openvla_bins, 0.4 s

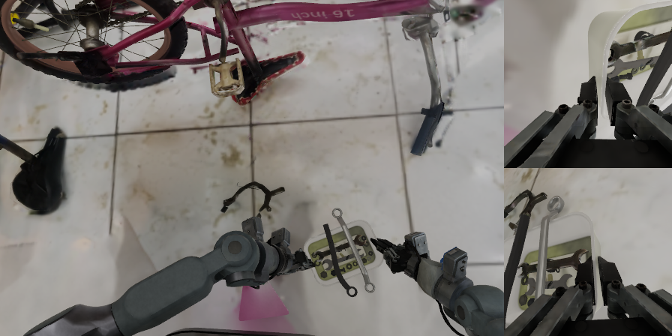R 317 187 966, -45 -29 84, 89 -24 39, 7. L 154 253 969, 63 26 73, 75 -44 -49, 9. Camera 1084, -12 -23 -97

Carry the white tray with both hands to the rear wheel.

85 107 124 128 128 128 0 85 107 124 128 128 128 0
